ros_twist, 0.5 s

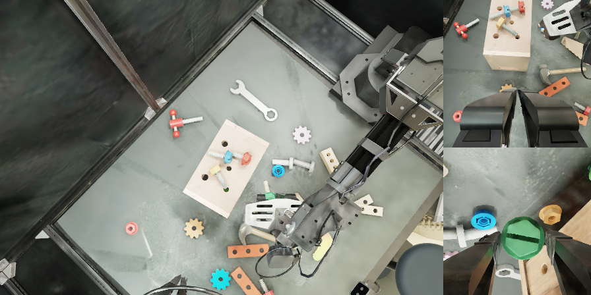R 31 -19 107, 25 -14 -96, 74 67 9, 34. L 74 213 296, 17 -63 -75, -96 -27 0, 0. Camera 115 62 807, 12 -13 -98, -74 -67 0

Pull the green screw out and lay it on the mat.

right_twist: {linear: {x: 0.000, y: 0.000, z: -0.083}, angular: {x: -0.30, y: -0.18, z: 0.21}}
right_gripper: {position: 0.000}
left_twist: {linear: {x: 0.001, y: 0.001, z: -0.001}, angular: {x: 0.00, y: 0.00, z: 0.00}}
left_gripper: {position: 0.000}
